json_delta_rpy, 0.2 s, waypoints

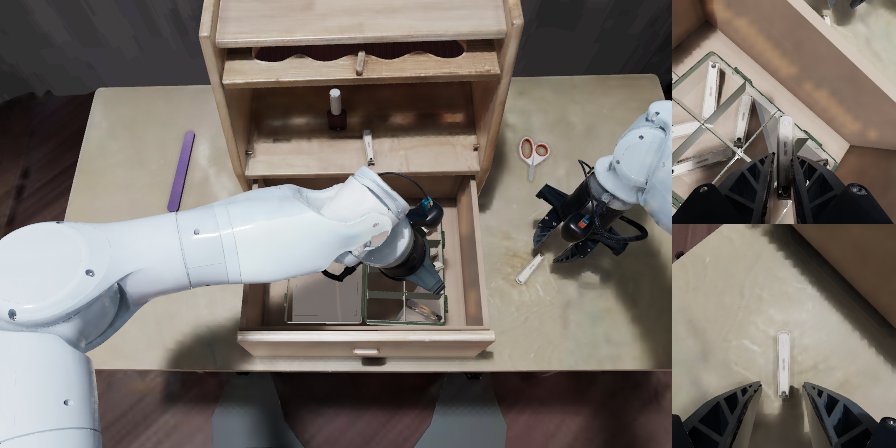R 452 -327 64, -26 23 -94, 67 74 0, 30. L 391 -101 115, 4 -39 -92, -76 -61 23, 13. Camera 150 -9 867, 39 5 -92, 2 -100 -5

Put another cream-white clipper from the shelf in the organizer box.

{"left": {"position": {"x": -3.8, "y": 1.7, "z": -7.0}, "rotation": {"roll": 0.6, "pitch": 0.7, "yaw": -0.9}, "grip": 0.00}}
